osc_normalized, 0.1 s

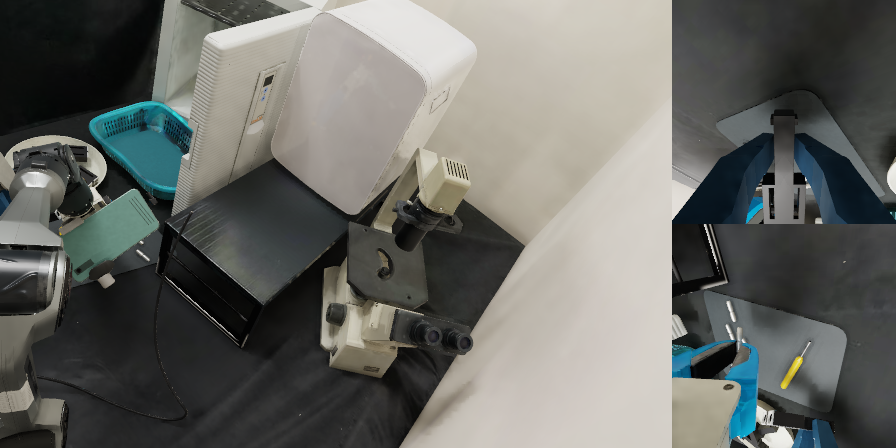R 307 -25 69, 44 11 -89, -89 19 -42, 6. L 212 102 52, 15 -49 -86, 70 67 -26, 15. Camera -108 -560 879, 71 23 -67, 57 -75 35

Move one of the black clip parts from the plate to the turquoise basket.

[0.007, 0.011, 0.023, 0.170, 0.011, -0.236, 0.97, 0.002, 0.002, 0.004, -0.005, 0.001, 0.001, 0.87]
